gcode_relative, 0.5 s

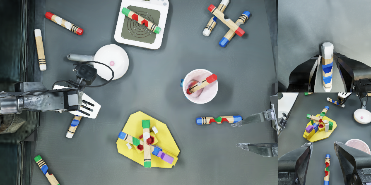R -47 -196 258, -14 84 -53, 99 17 0, 38. L 23 226 17, 0 0 -100, -41 -91 0, 21. Camera 7 -5 863, 7 6 -100, 0 -100 -6

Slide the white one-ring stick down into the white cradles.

T1 G91 G1 X-8.4 Y28.1 Z0.5 A-2.4 B4.8 C-8.4 S38.3
T2 G91 G1 X0.6 Y-10.2 Z44.8 A-1.0 B0.7 C3.4 S0.0
